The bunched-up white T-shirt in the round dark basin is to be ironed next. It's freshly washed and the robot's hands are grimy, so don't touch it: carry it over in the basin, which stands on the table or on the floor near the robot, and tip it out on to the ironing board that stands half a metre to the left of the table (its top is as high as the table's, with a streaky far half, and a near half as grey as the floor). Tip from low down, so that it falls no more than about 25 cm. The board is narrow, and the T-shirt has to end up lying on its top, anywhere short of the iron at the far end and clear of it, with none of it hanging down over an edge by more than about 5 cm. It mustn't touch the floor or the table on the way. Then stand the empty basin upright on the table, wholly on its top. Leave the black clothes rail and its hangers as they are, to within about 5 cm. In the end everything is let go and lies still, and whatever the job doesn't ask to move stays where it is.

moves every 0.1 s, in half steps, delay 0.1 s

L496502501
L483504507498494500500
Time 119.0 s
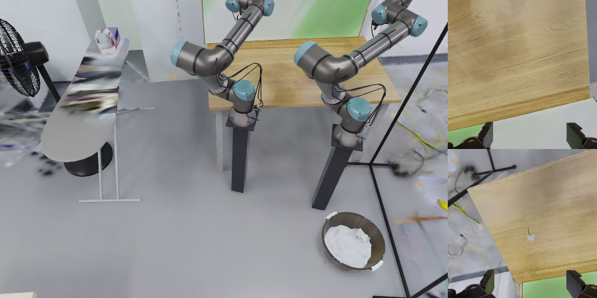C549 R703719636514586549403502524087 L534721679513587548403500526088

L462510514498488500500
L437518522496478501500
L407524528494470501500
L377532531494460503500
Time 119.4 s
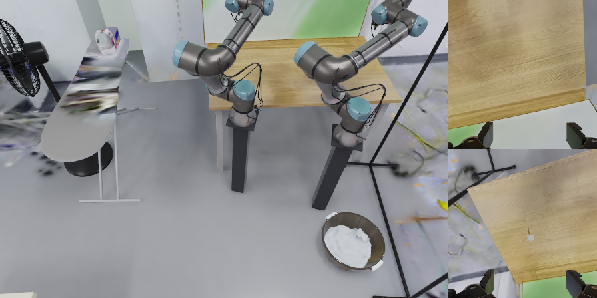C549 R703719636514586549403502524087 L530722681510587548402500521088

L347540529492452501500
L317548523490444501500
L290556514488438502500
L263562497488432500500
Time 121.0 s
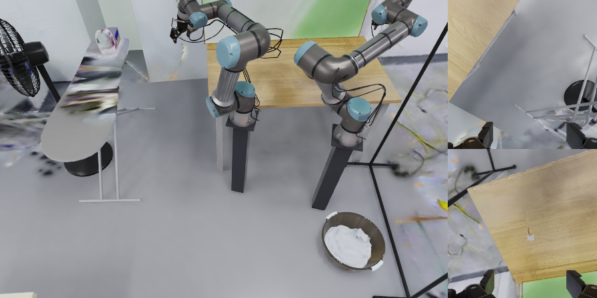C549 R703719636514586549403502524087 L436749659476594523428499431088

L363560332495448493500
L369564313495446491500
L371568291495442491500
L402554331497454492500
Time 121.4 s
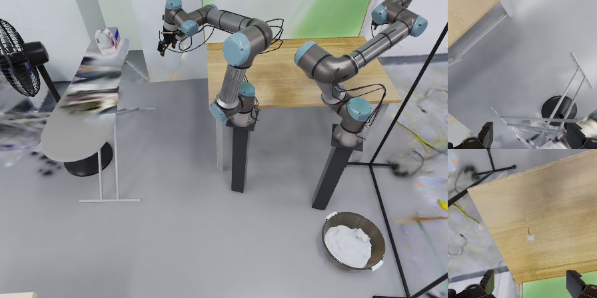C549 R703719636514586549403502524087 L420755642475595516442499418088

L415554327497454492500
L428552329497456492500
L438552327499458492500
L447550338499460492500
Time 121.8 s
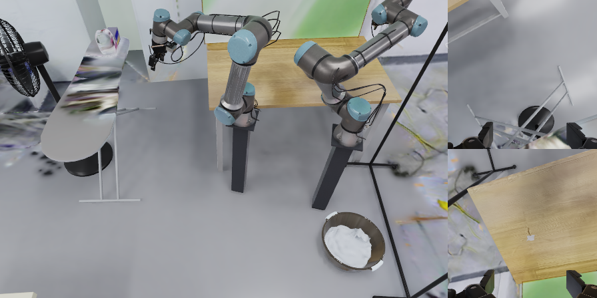C549 R703719636514586549403502524087 L407762617476597509463499407088

L461542360499466494500
L474532397499476496500
L484520432500484498500
L492512461500492498500
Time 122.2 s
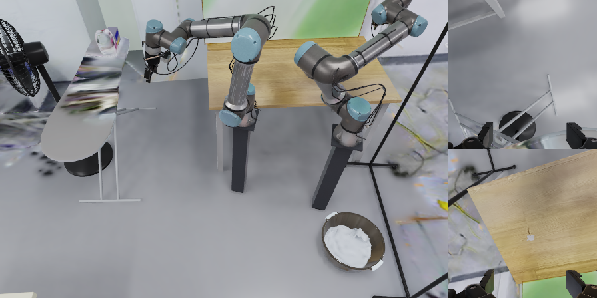C549 R703719636514586549403502524087 L401767600477597505477499403088

L495508481
L499504490
L499502496
hold
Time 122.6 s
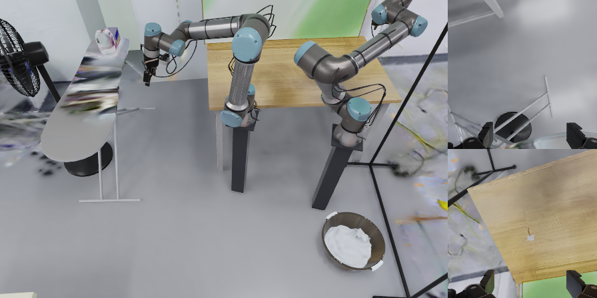C549 R703719636514586549403502524087 L401768597478597504479499402088

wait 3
L495504495500498500500
L482518474500494500500
L465538441500488498500
L444566397499480496500
L429596349497472492500
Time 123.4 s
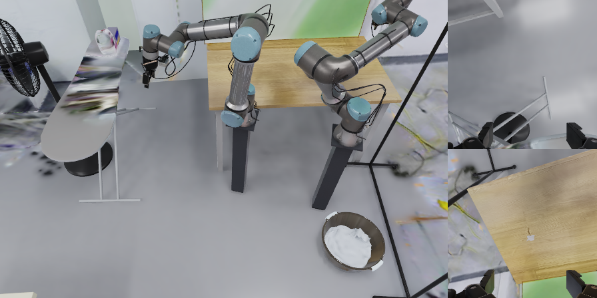C549 R703719636514586549403502524087 L399771593478598504481500402088

L421628298499464490500
L438608329499470492500
L446632290499466490500
L462658247500460490500
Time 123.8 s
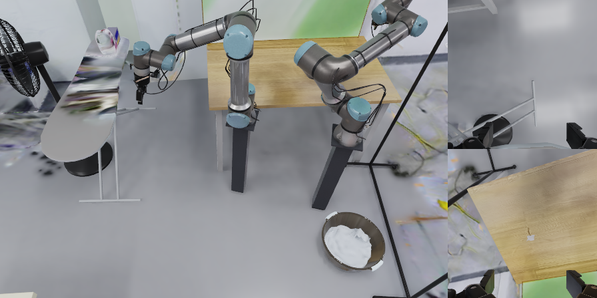C549 R703719636514586549403502524087 L390783573482598500494499400088

L476632289501468492500
L498664243500460490500
L505624307501470492500
L532660258503464491500
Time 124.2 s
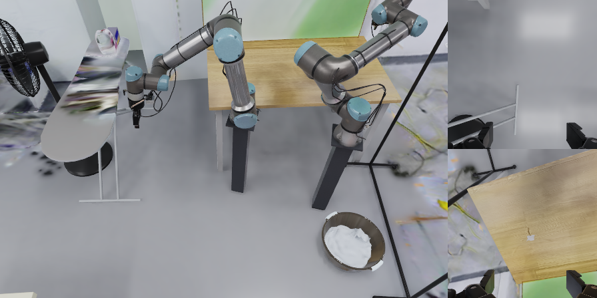C549 R703719636514586549403502524087 L386801546486599498509499400088

L533624315501472494500
L567666263503464491500
L557628317503472493500
L601672270505464491500
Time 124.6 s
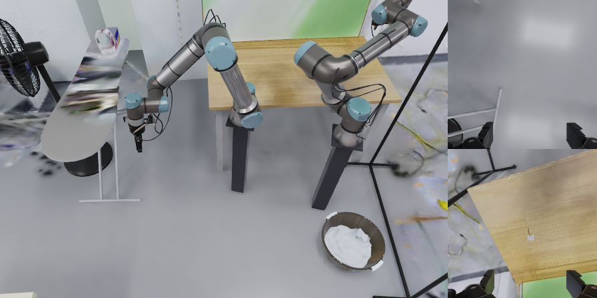C549 R703719636514586549403502524087 L390818520490599497522499403088

L583632326503472493500
L632674286505464493500
L607634338503472495500
L655672309505466493500
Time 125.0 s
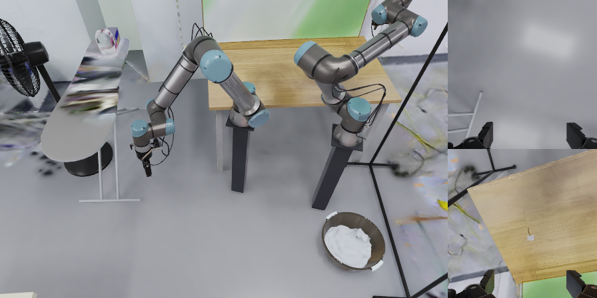C549 R703719636514586549403502524087 L402836496493600498535500406088

L624632358505474495500
L670664339507468495500
L634626381505476495500
L677654370507470495500
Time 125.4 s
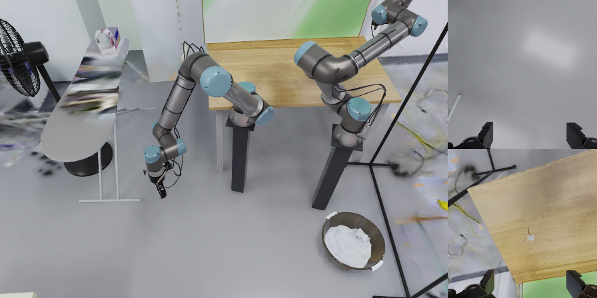C549 R703719636514586549403502524087 L418854476496600499547501412088

L637616404506478497500
L671638401506472497500
L692648406506470497500
L657620428506476497500
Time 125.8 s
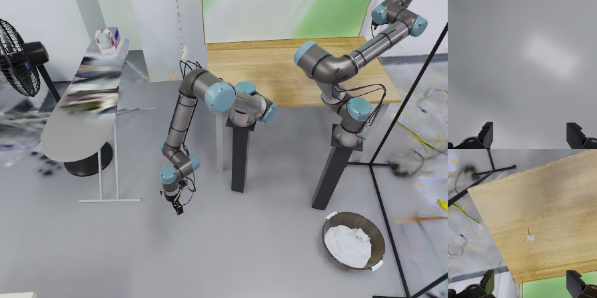C549 R703719636514586549403502524087 L437870462498600502556503417088

L661618439506476497500
L643604454506480497500
L616584466504484499500
L582558480502488500500
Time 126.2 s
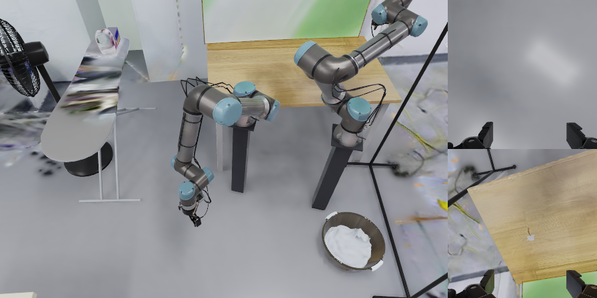C549 R703719636514586549403502524087 L457885454499600504565504424088

L549536489502494500500
L525518494
L512508498
L506504499
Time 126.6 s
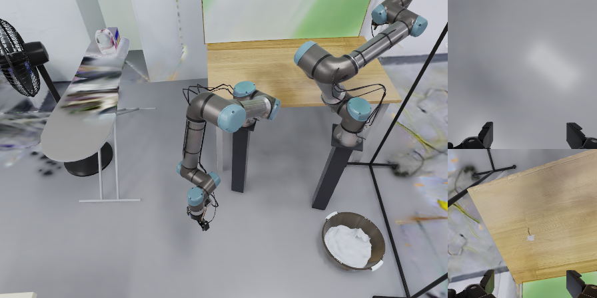C549 R703719636514586549403502524087 L464891452499600505567504426088

hold
hold
hold
hold
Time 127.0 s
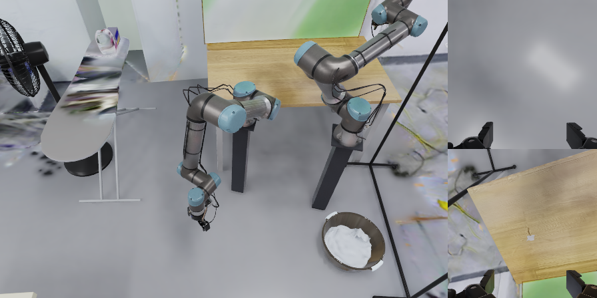C549 R703719636514586549403502524087 L465891452499600505567504426088

hold
L507504491498498500500
L533518467494496503500
L575540432489492506500
L634566393483488507500
L699594361475484508500
L672580383479486507500
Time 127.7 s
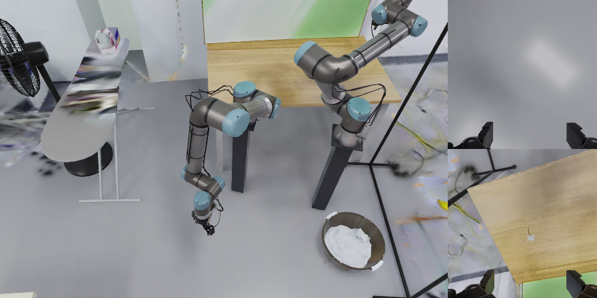C549 R703719636514586549403502524087 L473895445497600501569503428088

L728598375473482506500
L677574411478486503500
L744596404472482502500
L692574433478486499500
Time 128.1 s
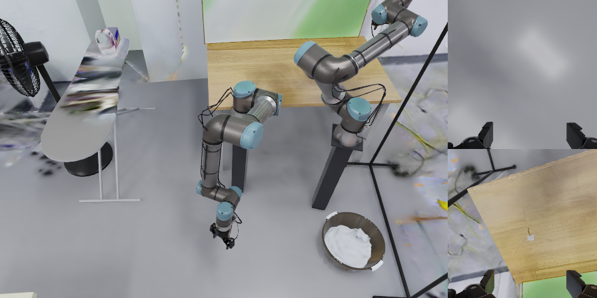C549 R703719636514586549403502524087 L497906430494599491574498433088

L771598433471482496500
L715576453477486497500
L796600467471480492500
L734578481477484493500
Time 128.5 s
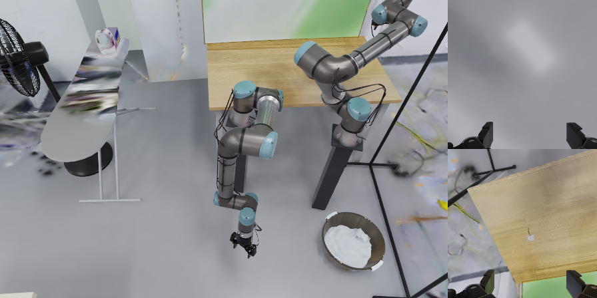C549 R703719636514586549403502524087 L525917422496598480578491438088

L811602508472478488500
L743578516478484489500
L814598554473478484500
L740574551478482487500
